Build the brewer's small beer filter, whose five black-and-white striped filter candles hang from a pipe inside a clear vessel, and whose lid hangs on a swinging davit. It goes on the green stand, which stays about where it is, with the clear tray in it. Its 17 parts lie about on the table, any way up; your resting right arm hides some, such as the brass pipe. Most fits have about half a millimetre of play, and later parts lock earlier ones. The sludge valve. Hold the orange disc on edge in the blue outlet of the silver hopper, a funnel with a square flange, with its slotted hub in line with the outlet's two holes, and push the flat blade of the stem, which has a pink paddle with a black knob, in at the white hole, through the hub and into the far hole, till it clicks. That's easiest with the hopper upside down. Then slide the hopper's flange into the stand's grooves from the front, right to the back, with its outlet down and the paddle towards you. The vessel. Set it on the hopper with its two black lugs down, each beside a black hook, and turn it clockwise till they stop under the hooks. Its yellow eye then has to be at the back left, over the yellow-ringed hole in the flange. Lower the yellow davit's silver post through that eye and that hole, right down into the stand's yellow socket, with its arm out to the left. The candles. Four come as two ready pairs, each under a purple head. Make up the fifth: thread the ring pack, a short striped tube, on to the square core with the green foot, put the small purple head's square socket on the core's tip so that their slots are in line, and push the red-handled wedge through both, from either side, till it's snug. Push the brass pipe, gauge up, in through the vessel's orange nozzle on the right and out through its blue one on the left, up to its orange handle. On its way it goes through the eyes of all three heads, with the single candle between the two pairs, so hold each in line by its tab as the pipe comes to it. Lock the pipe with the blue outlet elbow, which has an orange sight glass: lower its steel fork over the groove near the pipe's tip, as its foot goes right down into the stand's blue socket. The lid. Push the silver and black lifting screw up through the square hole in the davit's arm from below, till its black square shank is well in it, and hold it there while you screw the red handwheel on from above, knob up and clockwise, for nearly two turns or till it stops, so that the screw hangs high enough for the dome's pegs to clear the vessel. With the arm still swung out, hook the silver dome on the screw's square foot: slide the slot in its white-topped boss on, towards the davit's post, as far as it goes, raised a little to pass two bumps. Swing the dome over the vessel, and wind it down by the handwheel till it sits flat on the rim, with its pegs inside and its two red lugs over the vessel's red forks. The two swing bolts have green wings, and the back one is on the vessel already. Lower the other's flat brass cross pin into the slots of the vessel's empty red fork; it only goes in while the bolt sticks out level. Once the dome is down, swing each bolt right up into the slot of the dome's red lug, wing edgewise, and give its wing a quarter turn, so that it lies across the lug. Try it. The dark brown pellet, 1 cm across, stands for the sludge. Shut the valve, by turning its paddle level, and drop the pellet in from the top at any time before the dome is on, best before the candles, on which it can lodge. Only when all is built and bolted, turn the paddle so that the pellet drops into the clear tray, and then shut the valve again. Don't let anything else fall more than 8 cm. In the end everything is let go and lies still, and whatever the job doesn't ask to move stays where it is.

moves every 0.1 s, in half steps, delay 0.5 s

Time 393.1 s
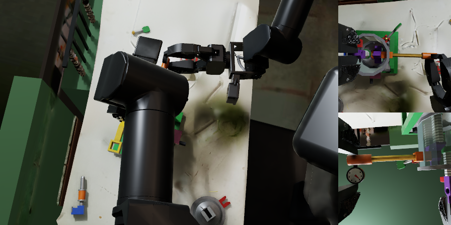C573 R493729358400502502498400506052e592670403 L483712313505599515597499475005e499625234

L500516500
L500510500
L500510500
L498512501
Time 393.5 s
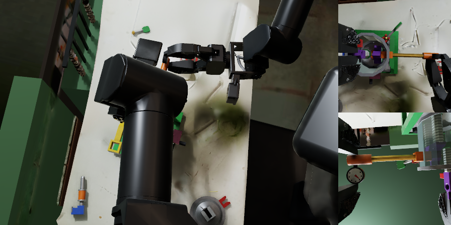C573 R493729358400502502498400506052e592670403 L483715313505599515597499475005e499627234

L500514500
L499514498
L500510500
L498510501
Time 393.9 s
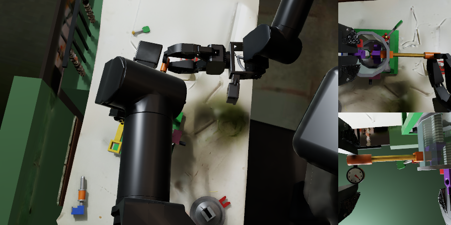C573 R493729358400502502498400506052e592670403 L484717313505599515597499475005e498628234

L498512501
L497516499
L498516501
L498510501
